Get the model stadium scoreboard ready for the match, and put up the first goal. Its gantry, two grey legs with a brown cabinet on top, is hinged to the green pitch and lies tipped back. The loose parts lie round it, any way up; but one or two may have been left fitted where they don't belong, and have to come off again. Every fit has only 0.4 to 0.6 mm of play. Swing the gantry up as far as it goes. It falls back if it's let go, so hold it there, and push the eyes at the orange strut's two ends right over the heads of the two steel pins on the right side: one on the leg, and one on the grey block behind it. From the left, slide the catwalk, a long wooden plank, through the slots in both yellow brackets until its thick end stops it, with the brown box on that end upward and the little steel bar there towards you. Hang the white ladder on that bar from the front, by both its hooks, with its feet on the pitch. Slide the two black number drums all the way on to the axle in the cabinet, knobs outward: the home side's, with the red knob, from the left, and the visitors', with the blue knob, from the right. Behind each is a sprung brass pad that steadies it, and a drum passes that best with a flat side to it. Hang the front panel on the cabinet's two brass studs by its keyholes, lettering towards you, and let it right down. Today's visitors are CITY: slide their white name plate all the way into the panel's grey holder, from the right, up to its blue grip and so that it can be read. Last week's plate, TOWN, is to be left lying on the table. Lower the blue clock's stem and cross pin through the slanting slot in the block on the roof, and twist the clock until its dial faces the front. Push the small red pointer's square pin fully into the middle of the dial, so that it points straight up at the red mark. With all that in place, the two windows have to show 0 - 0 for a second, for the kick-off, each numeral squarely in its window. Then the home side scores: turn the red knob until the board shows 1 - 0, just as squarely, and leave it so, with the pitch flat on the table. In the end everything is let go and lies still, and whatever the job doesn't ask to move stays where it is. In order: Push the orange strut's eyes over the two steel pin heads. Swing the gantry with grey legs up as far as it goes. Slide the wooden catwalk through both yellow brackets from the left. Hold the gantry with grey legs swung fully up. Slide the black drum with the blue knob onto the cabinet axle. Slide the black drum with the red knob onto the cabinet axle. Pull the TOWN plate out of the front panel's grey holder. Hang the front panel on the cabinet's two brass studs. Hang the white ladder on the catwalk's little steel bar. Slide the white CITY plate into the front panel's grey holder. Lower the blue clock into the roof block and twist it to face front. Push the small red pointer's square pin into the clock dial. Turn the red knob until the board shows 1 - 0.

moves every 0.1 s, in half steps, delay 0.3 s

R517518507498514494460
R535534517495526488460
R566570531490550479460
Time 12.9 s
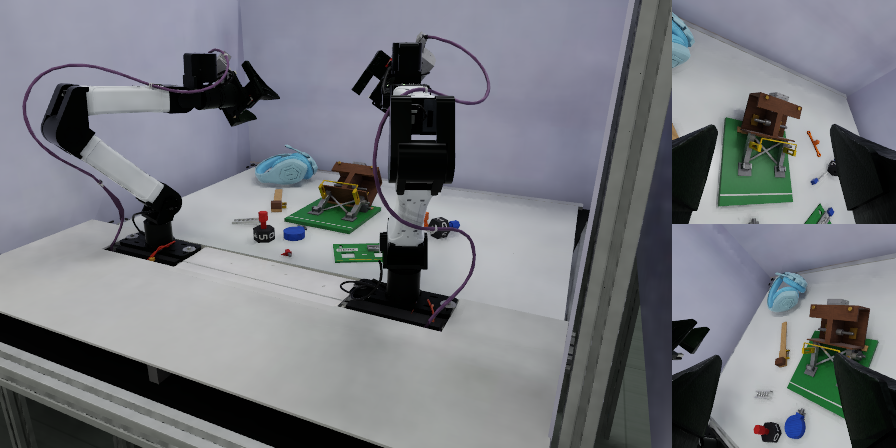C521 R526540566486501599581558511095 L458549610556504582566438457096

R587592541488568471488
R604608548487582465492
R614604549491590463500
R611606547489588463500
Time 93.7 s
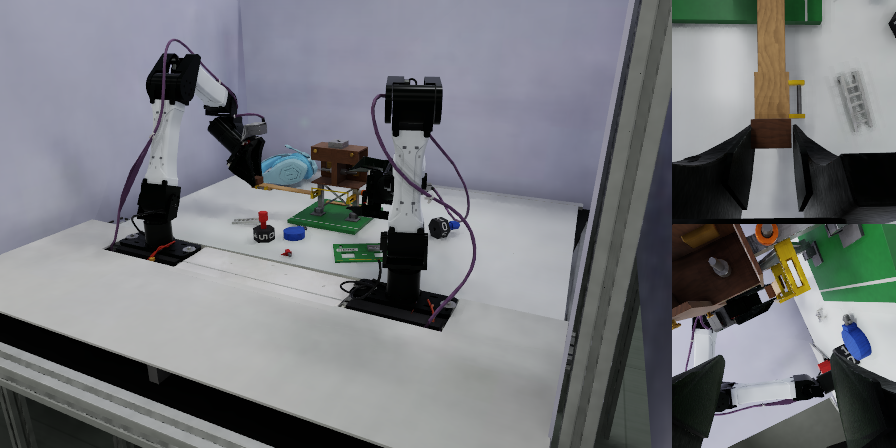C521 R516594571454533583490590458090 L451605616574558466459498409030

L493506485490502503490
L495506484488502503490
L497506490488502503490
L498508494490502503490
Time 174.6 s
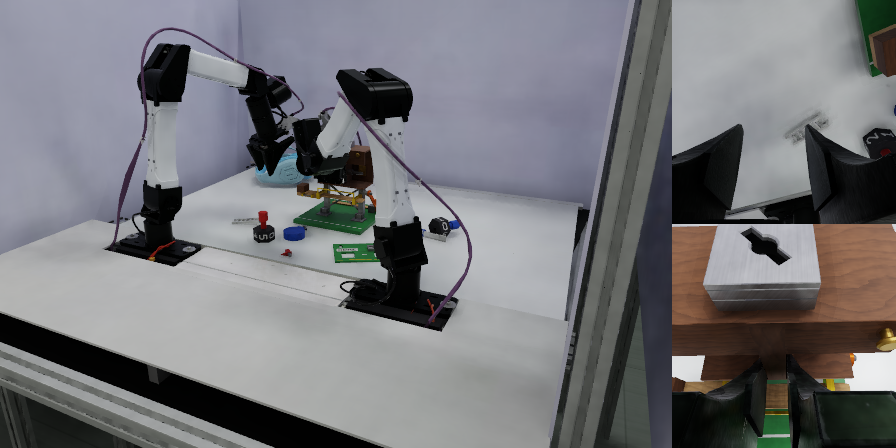C521 R505595596542521588590501456016 L459597616524594525564504423052

R502500504
R502498504
R502500504
R502500504
R502500504
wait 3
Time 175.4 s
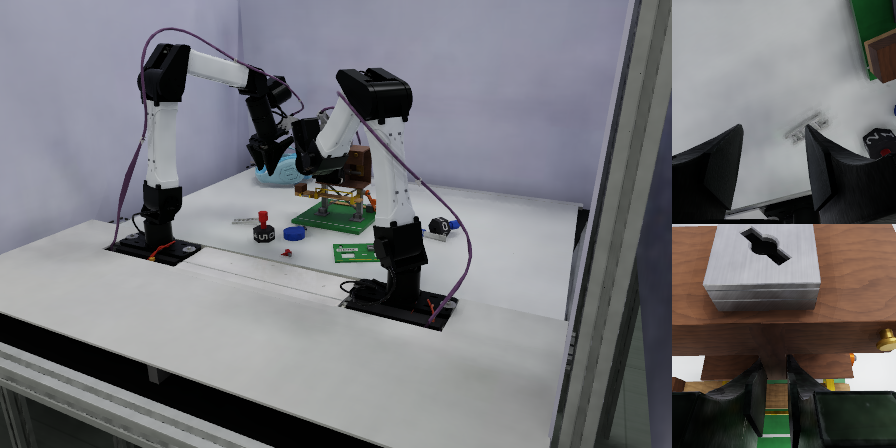C521 R505595597541522589591501458016 L459597616524594525564504423052

hold
hold
R500500500
R494500502500504500490
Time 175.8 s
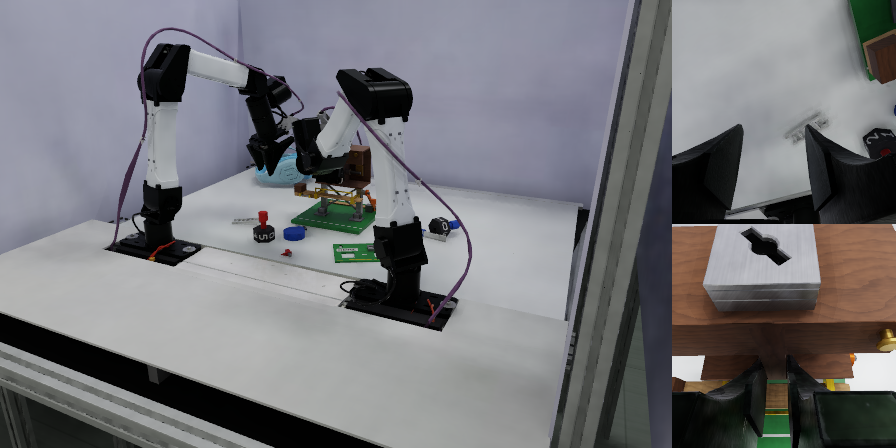C521 R504595597540522589591501459016 L459597616524594525564504423052

R490500503500506500490
R488500503500508500490
R484500505500510502490
R480500504502512500490
R480502502502514500490
R482500501502514500490
R488502497502514500490
R493502493502514500490
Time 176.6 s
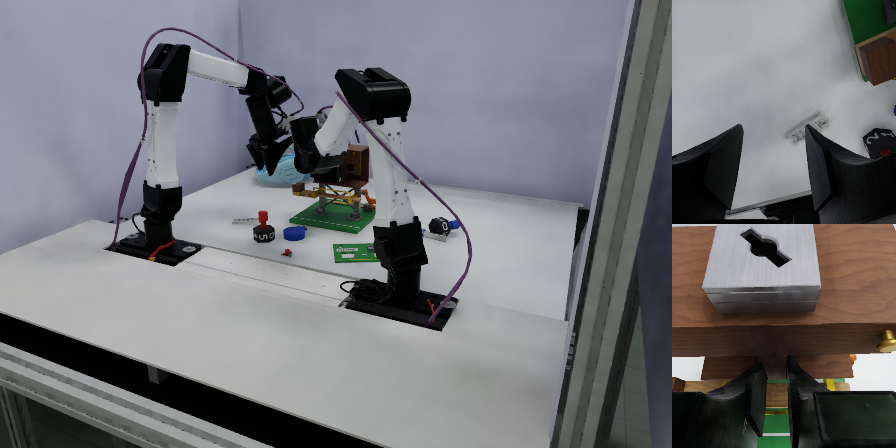C521 R503595598540523589591501459016 L459597616524594525564504423052

R497502492504514500490
R497502492504514500490
R497502492504514500490
R499502492504514500490
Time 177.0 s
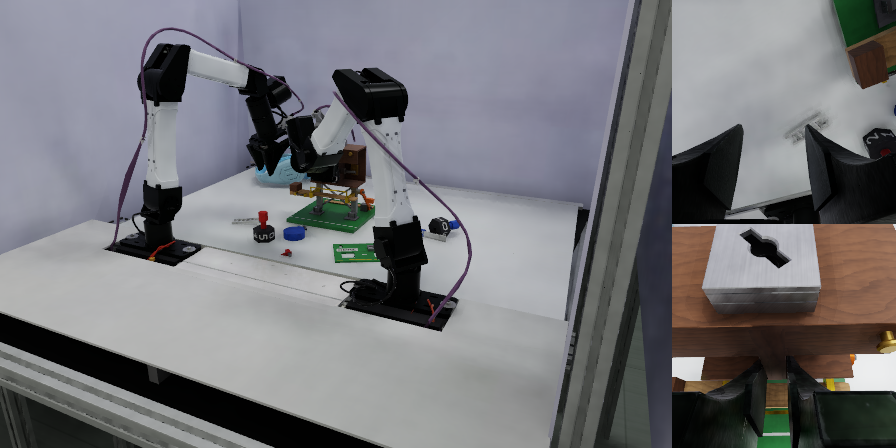C521 R501595599540523588591501458016 L459597616524594525564504423052

R499502492504512500490
R503502492502512500490
R503500492502512500490
R503500492502510500490
